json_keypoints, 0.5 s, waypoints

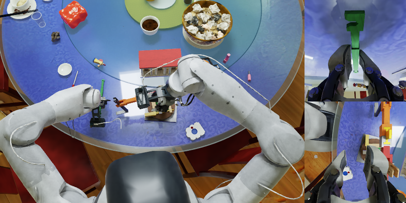R 369 -16 280, -11 49 -86, 98 19 -1, 31. L 479 253 13, 26 0 -97, 0 100 0, 12. Camera 58 -22 1139, 36 1 -93, 1 -100 -1
{"right": {"points": [382.4, -74.9, 383.5, 344.7, -20.7, 280.2, 394.3, -11.1, 279.5]}, "left": {"points": [448.1, 252.6, 128.9, 479.4, 268.6, 13.1, 479.4, 237.0, 13.0]}}

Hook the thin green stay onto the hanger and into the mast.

{"right": {"points": [382.3, -74.9, 383.3, 344.1, -20.8, 279.9, 394.9, -11.0, 279.2]}, "left": {"points": [448.3, 251.7, 162.3, 479.7, 262.0, 46.5, 479.6, 242.0, 46.4]}}
